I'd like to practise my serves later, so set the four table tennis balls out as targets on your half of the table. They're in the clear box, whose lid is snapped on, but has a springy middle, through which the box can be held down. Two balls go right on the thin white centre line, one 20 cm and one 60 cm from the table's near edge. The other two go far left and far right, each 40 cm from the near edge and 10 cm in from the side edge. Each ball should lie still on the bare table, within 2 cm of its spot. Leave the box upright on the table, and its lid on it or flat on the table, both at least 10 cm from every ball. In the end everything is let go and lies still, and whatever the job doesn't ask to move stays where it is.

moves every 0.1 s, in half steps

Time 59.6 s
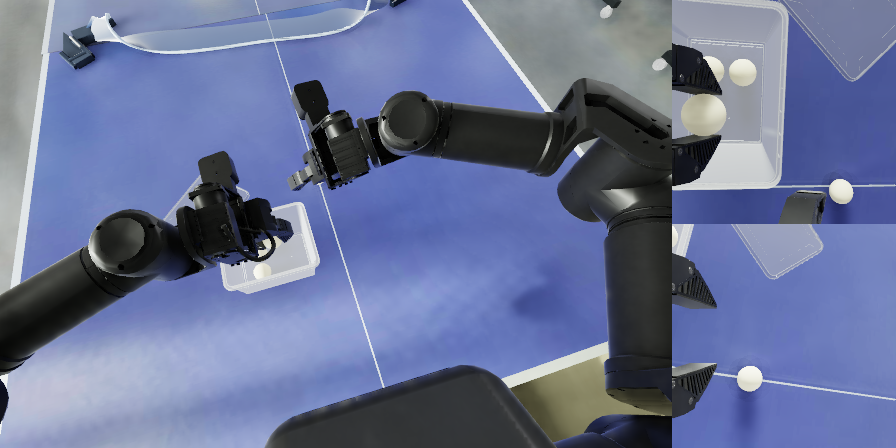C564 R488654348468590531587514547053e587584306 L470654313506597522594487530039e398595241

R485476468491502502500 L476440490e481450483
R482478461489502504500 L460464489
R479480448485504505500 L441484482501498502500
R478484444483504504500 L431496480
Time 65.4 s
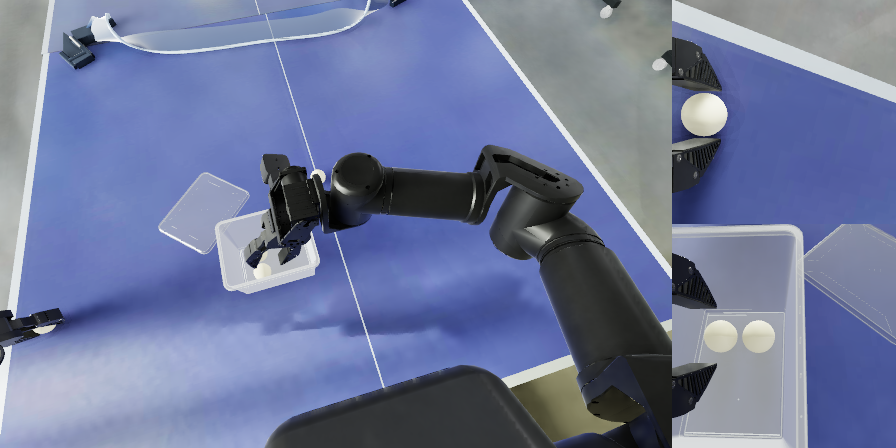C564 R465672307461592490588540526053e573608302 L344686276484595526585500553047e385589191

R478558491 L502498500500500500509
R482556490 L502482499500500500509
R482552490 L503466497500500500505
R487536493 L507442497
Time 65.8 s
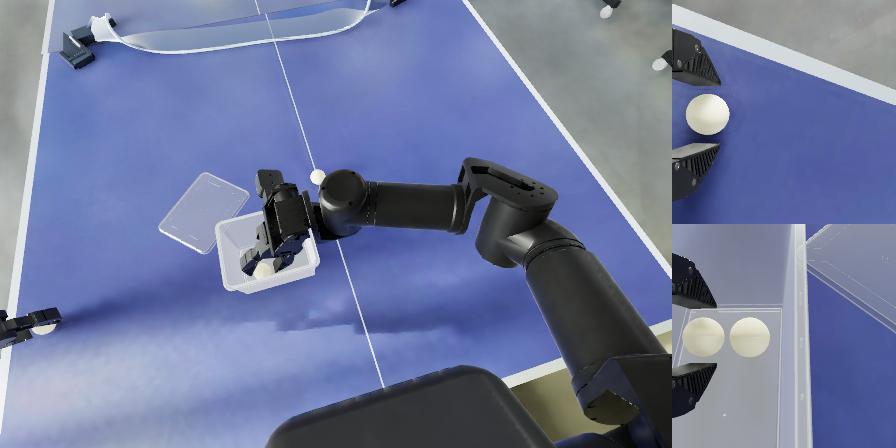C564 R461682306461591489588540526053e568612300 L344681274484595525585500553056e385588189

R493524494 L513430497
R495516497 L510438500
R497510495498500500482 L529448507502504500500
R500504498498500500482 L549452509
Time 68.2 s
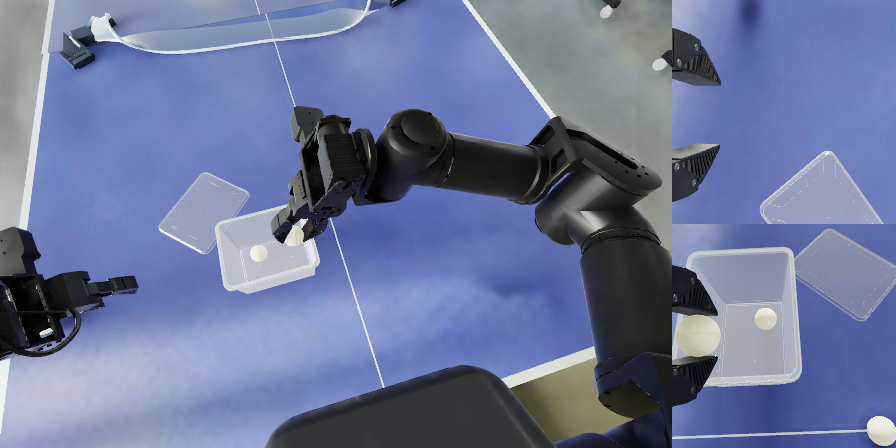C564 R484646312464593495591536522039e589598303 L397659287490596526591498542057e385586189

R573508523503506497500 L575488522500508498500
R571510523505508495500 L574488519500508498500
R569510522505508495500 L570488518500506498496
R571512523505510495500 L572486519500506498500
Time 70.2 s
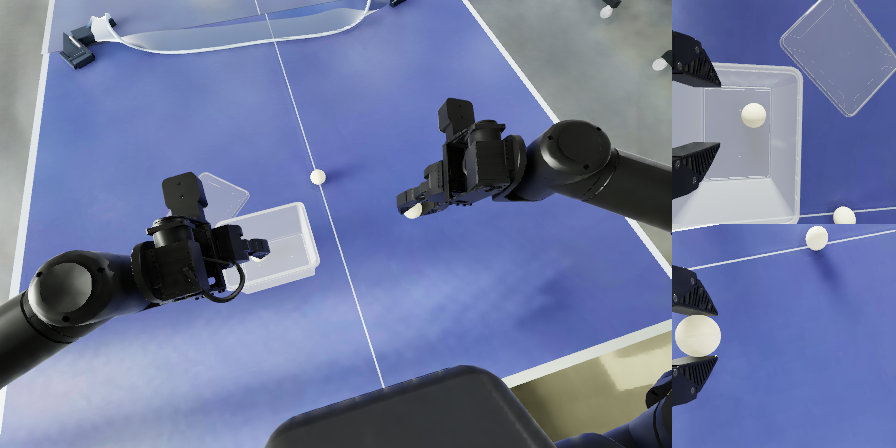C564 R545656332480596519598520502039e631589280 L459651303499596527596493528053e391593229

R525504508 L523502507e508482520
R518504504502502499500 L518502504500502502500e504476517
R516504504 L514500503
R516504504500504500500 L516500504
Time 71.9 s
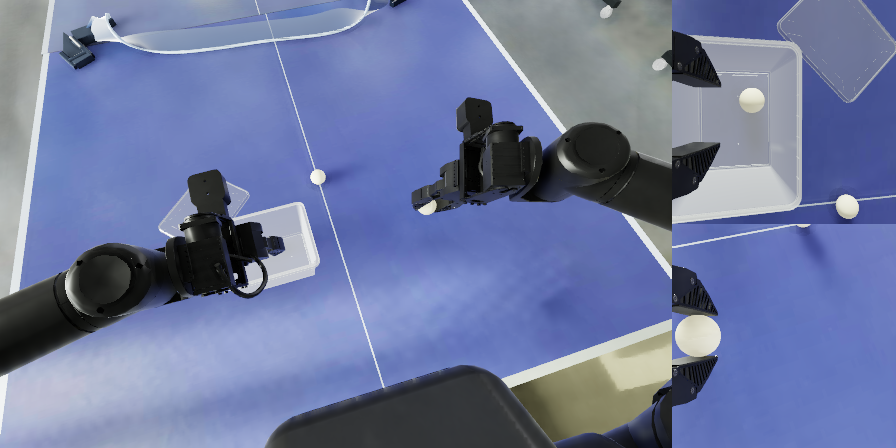C564 R554657335483596523598518498039e634587275 L464654306495596527596498526053e395588237

R571510523505510495500 L491550521495500523500
R573512521505510495500 L488562524495498530500e541492563
R571512521506510493500 L488568524495498530500e550488567
R571512521506510493500 L483564527495498532500
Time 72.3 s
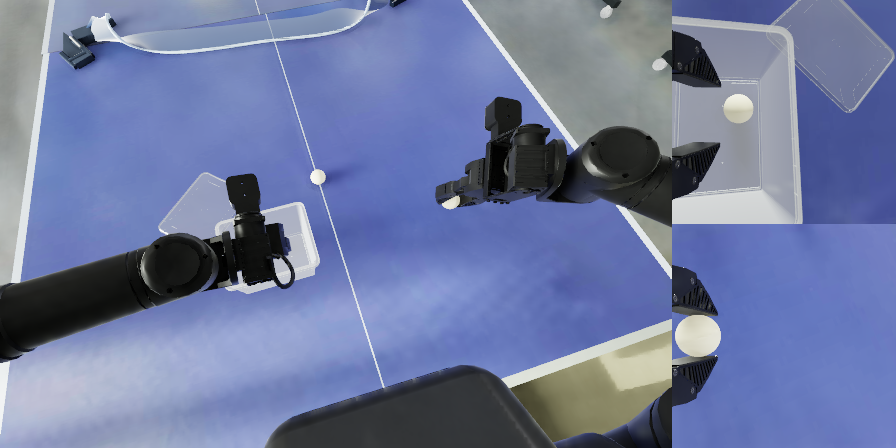C564 R568659340488595529599515492039e639584268 L463666311476594524595518527053e403588248

R569512520505508495500 L480564526495498523500
R571512521505510495500 L481568520496498516500
R571512521505510495500 L476566515498498508500e520496519
R571512521505510495500 L477562511e513488513
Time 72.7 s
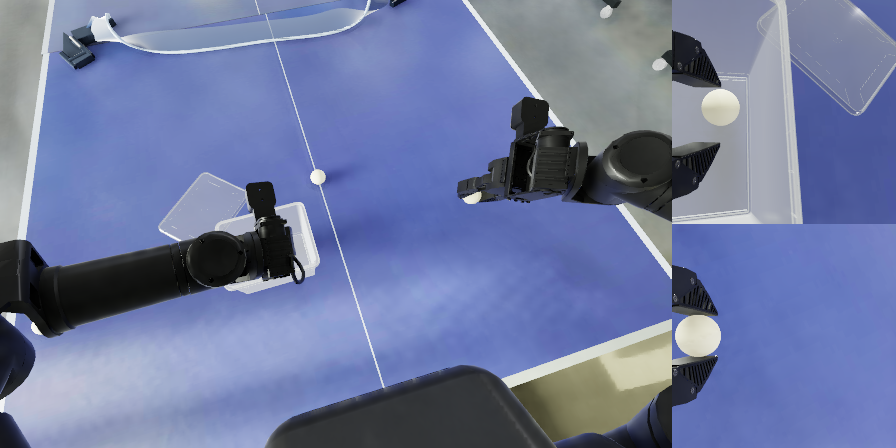C564 R582661344493594533598512487039e641581263 L460679315468592522593526527053e409590255

R571512521505510495500 L473540512
R571512521503510495500 L482528508
R572512519503510495500 L493516504500500502481
R571512521505510495500 L496508501500500502481e508480510
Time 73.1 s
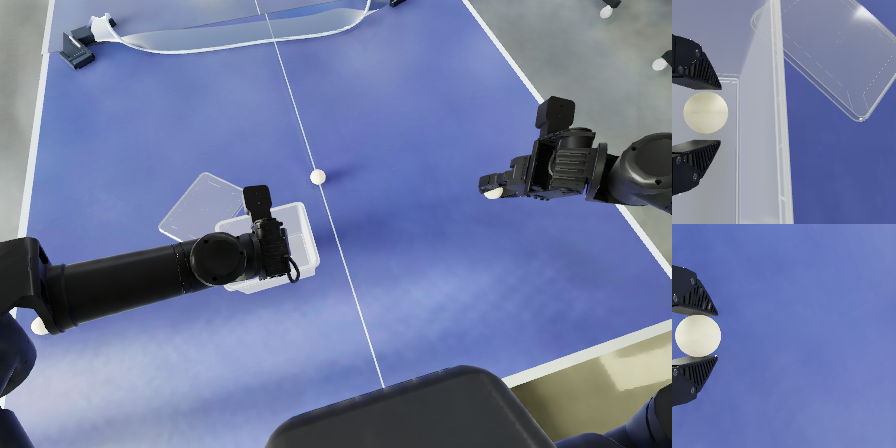C564 R596664349499593537598509481039e643579260 L457684316467592522592527527045e410589256

R571512521506510493500 L500502500500500500486e510472511
R571512521506510493500 L496496501500500500495
R569512520505510495500 L505478495
R572512519505510495500 L515458489
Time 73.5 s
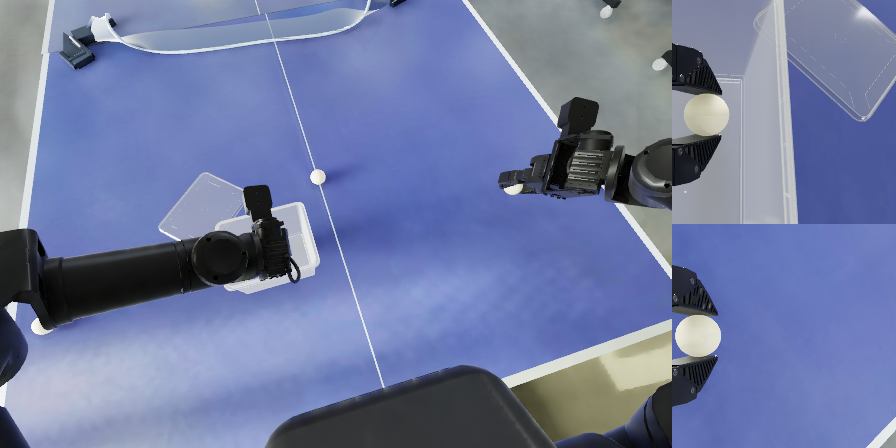C564 R610666353505591541597506475039e644578257 L458682315466592521592527527039e411584257

R564510517505508495500 L521438490e500454500
R558510516503508497500 L521432488503502497506e499444496
R546508513503506497500 L518436492
R546508513503506497500e500490502 L516438491500502490500
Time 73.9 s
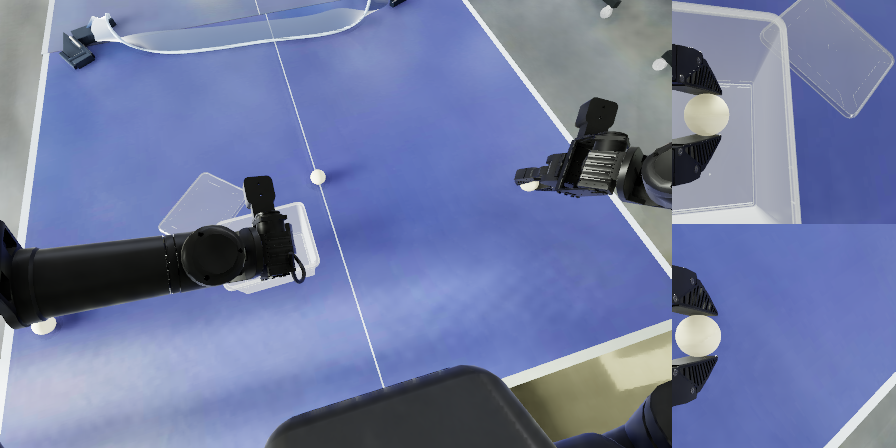C564 R621668356509590543595505471039e644578256 L462669312469593522593525526039e410576256

R544508514503506497500e500490502 L516432493500504482500
R550506514503508497500 L515426495503504480500e470456460
R550508514505508497500 L521428490503506480500e474460463
R553506519505508495500 L523430489505510481500
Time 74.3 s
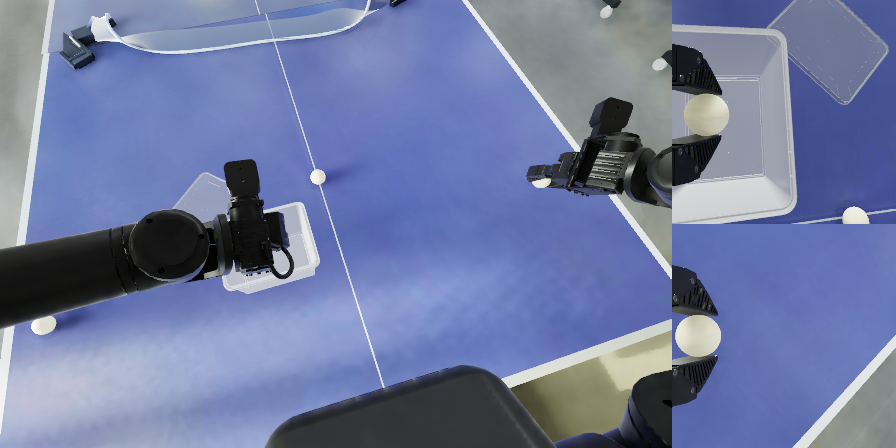C564 R631669360513588546594503466039e644577256 L466656310484596523597511523039e405569249

R546508513503506497500 L521442488504510484500
R548508515505506497500 L536454480505516487500
R558512517505508495500 L550462471507524487500
R540510511503506497500 L534476477504518491500
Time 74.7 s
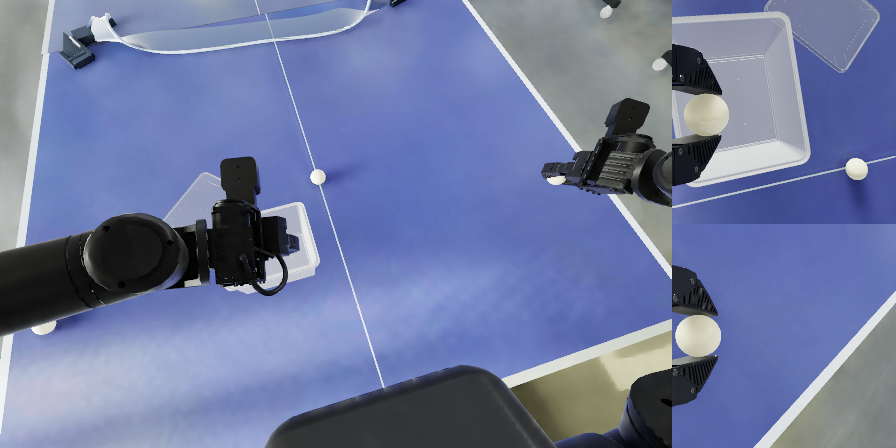C564 R642670363518586548592502462039e644577257 L474647305496596527599501511039e401567244

R542510514502506499500 L534490477507518496500
R555510519505508497500 L546498470509524496500
R569512520505510495500 L557508460509528496500
R567514522505508495500 L554514463509528496500e499526506
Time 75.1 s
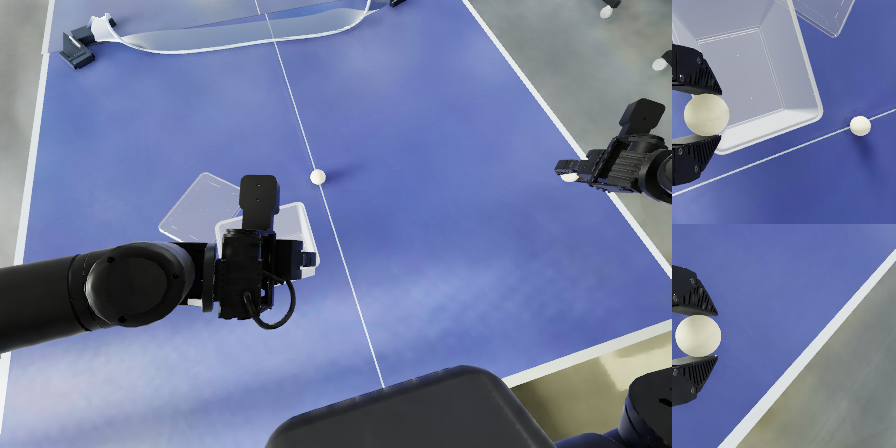C564 R653672367523584550590501457039e643579259 L484647300504594534600498494039e401568243

R569514522505508495500 L554524461509528496500e500532510
R567514520505510495500 L552528461509528496500
R539508511503506497500 L550532460507526497500
R510504502 L550536462507526497500
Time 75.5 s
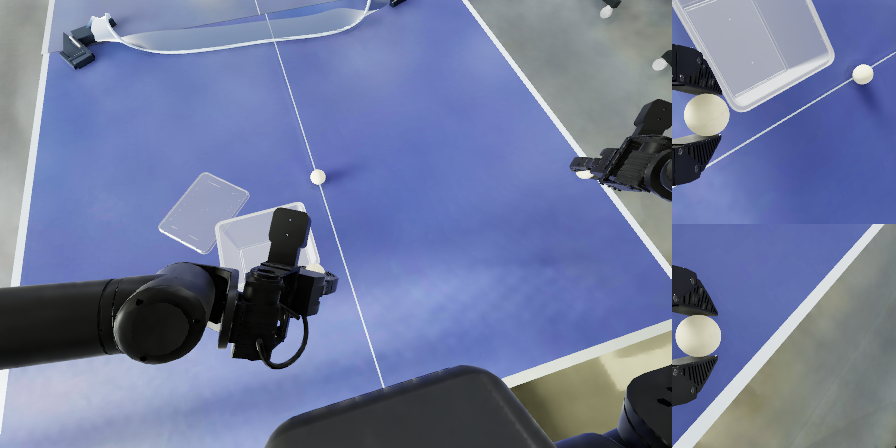C564 R664674369527581551588500453039e642581261 L494652293514591539596497474039e402573246

L547538464507524497500
L545542463505524497500
L547542464505524497500
L545542463507524497500e514546520
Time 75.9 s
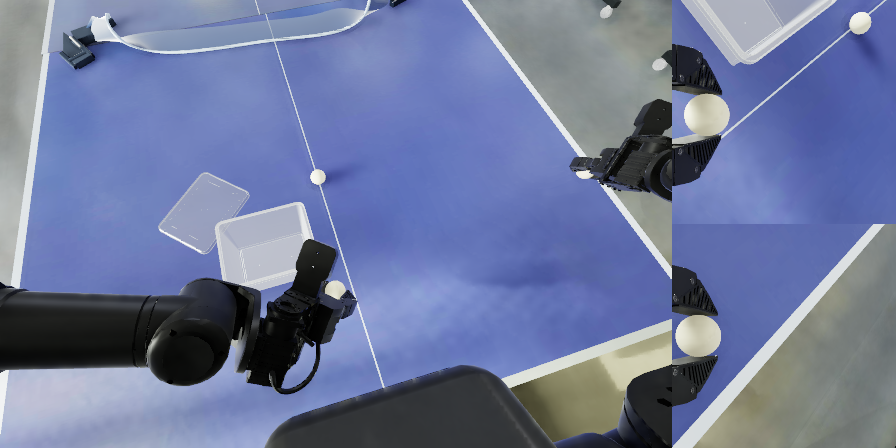C564 R664674369527581551588500453039e642581261 L504660287522588542590497457039e405578250

L545542463507524497500e514550520
L546544461505524497500
L541540464504522499500
L533536471504518499500
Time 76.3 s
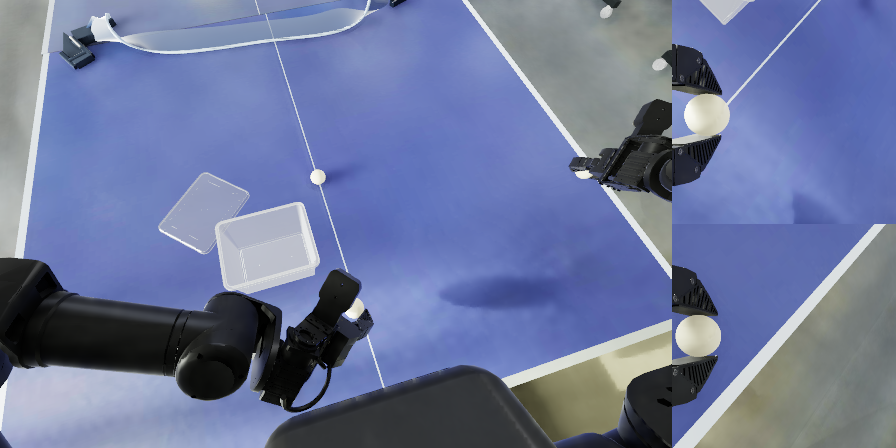C564 R663674370527582551588500453039e642582261 L513667280531585542582498443039e408586254

L525528479504514499500
L513518487500506500500
L511514490500506500500
L512514491502508499500
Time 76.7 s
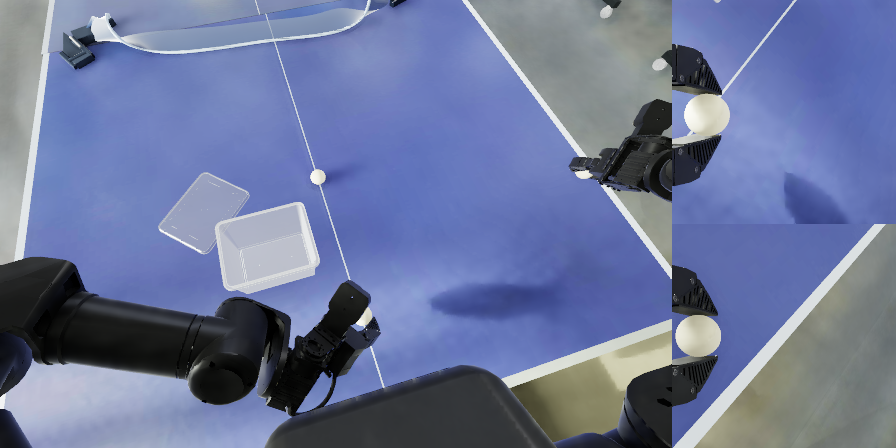C564 R664674370527582551588500453039e642582261 L517670278534584541578499438039e410589256

L513516489502508500500
L511514490
L510510494502504500500
L507510496502506499500
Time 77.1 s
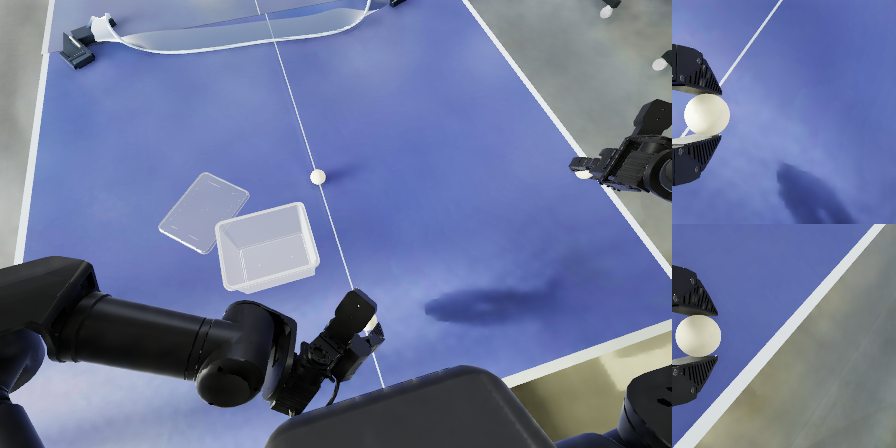C564 R664674370527582551588500453039e642582261 L519672276536584541575499434039e412591257

L508512494502506499500
L505512495
L503506497
L502502500
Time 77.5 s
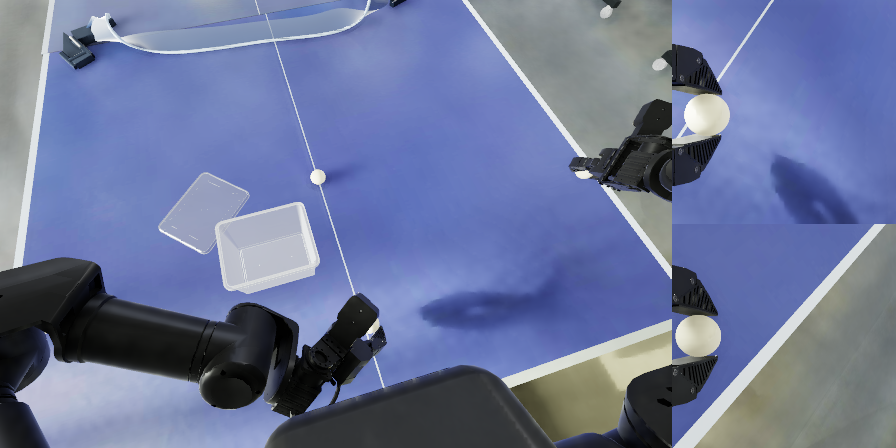C564 R664674370527582551588500453039e642582261 L521674275538583541574499433039e412592257

hold
hold
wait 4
R500524500 L496524501
R500546500 L492548498
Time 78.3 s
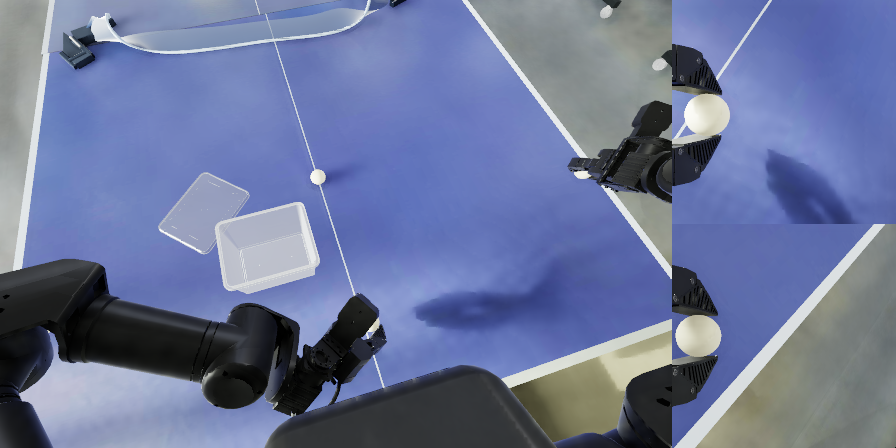C564 R663677370527581552588500453039e642583262 L521677276538583542574500433039e412594257

R499552496 L489554493
R501542496 L491544494
R502528499 L495530497
R500520498 L497524497
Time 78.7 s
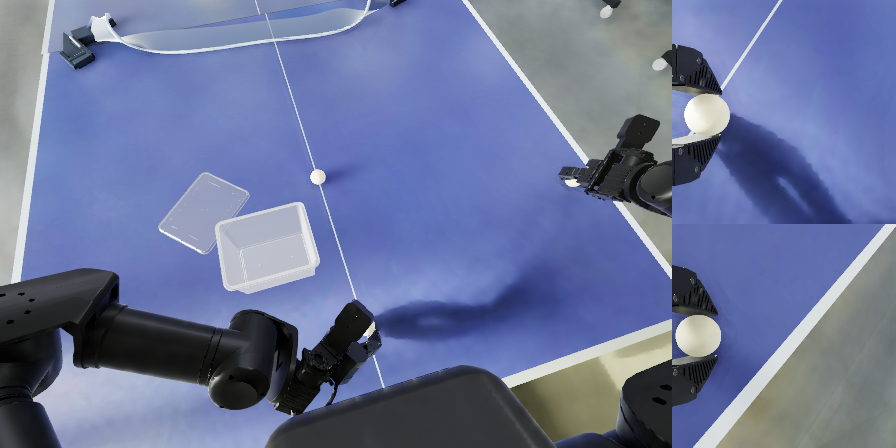C564 R663684370527582551588500453039e641586264 L519684275537583541574500433039e413599256

R502510499500500500514 L498512500500500500514
R500506498498500500509 L500504498500502500508
R500504498498500500505 L500500498500502500505
hold
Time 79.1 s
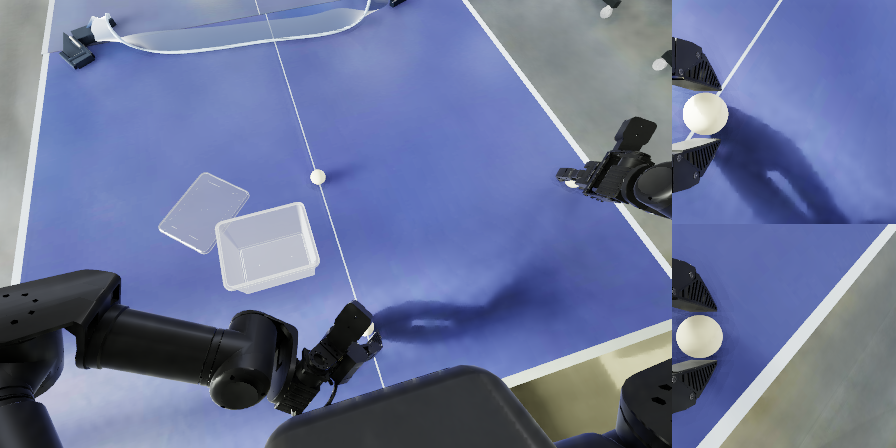C564 R663685369527582550588500453047e641586264 L519685275538583541574500433046e413599256

R501496502
hold
R500496502502500500509 L499500498500500502509
R500494502502500500509 L500500498500500500509
R499480496500502500509 L499482496500500500509e490498491
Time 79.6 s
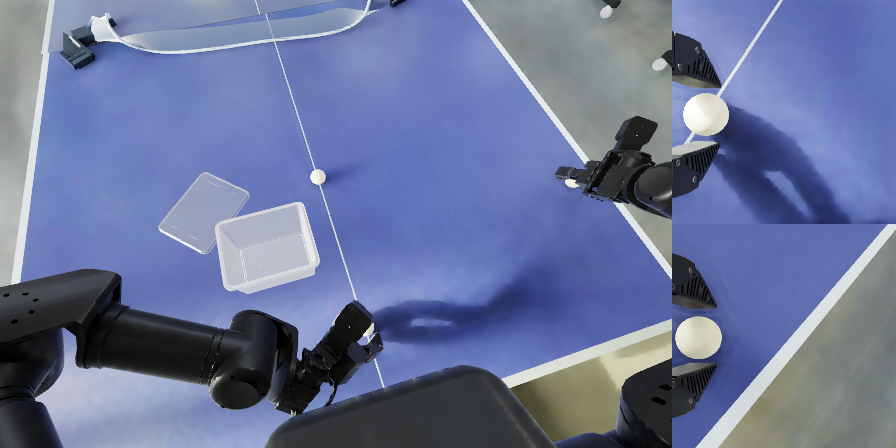C564 R663685369527582551588500453054e641585263 L519685275537583541574501432053e412599256

R498466491500502500505 L494466492498500500505
R494440488 L492444490503500495506
R492426482 L488430489510502492505
R490416481502500500508 L486426482511502490510
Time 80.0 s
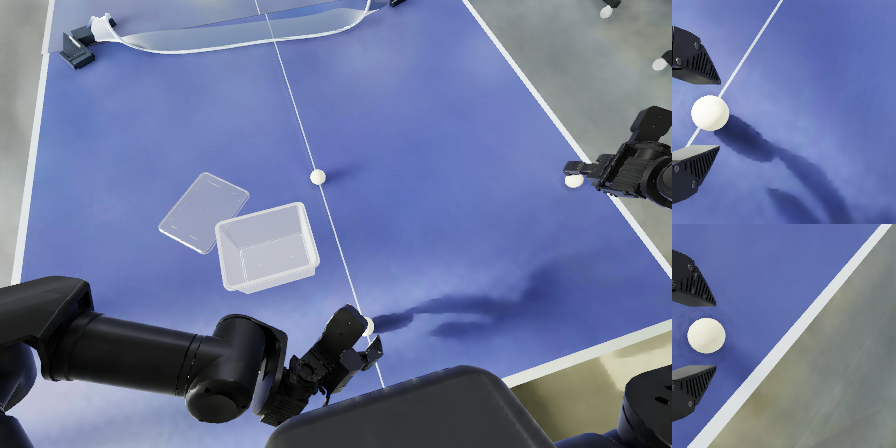C564 R661673366527582550588500453058e643579258 L517674272541580544573500432060e406595251

R490416481502500500508 L483426484512502491508
R490418483500500498520 L482428481513504489518e447490436
R490418483500500498517 L480428479513504487515e442496421
R492448492502500500512 L487458487508500492510
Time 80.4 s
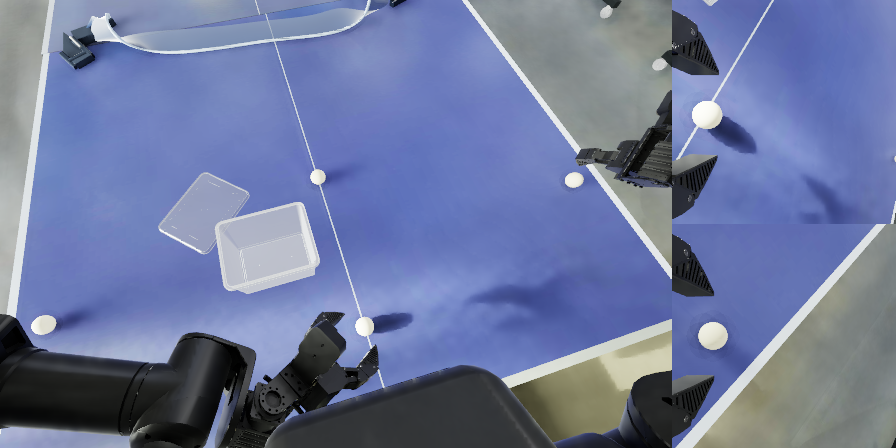C564 R659658362528582550588499453077e645573252 L514660269548573550572501430077e397592240

R500480500502500500505 L497488493
hold
hold
hold
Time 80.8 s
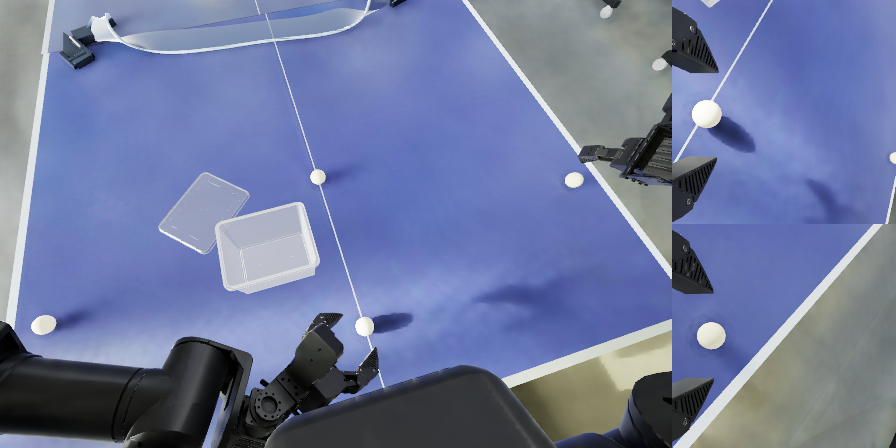C564 R659657362527582550588500453080e645572251 L513659268548572550572501430079e396593239

hold
hold
hold
hold
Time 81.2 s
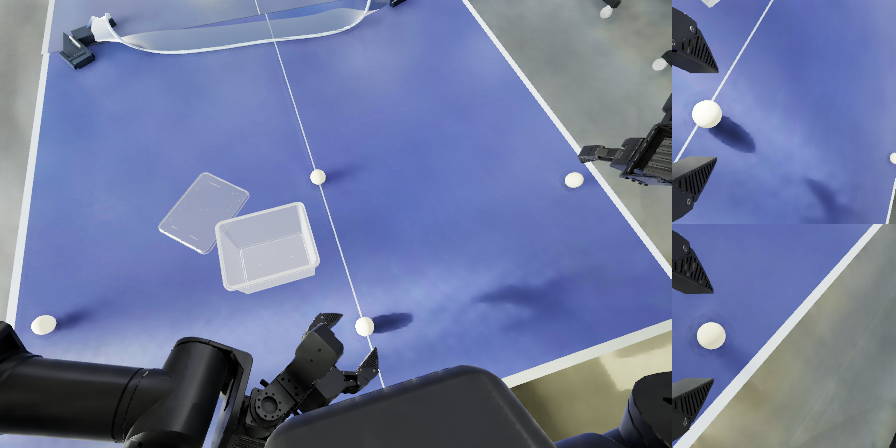C564 R659657362527582550588500453080e645572251 L513659268548572550572501431079e396593239

hold
hold
hold
hold
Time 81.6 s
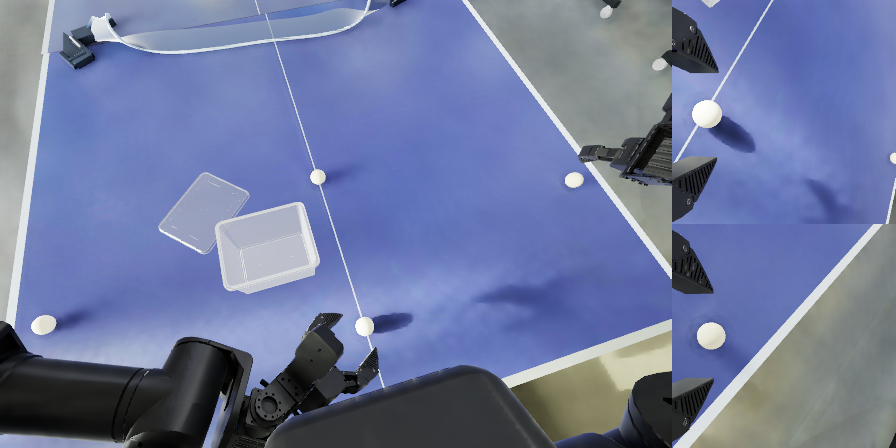C564 R659657362527582550588500453080e645572251 L513659268548572550572501431079e396593239

hold
hold
hold
hold
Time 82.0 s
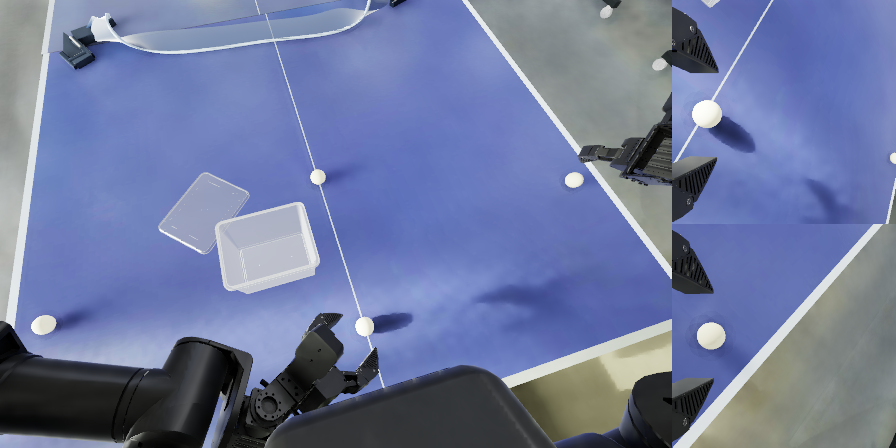C564 R659657362527582550588500453080e645572251 L513659268548572550572501431079e396593239

done
